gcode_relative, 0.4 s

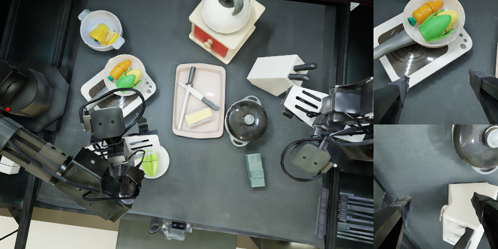R 3 -236 185, 1 0 -100, 37 93 0, 57. L -51 157 166, 70 26 -66, 32 -95 -3, 58. Camera -109 7 709, 12 1 -99, 13 -99 0

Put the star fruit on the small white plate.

T1 G91 G1 X0.0 Y0.0 Z0.0 A0.0 B0.0 C0.0 S58.4
T2 G91 G1 X0.5 Y0.2 Z1.8 A0.4 B-0.6 C-0.4 S58.6
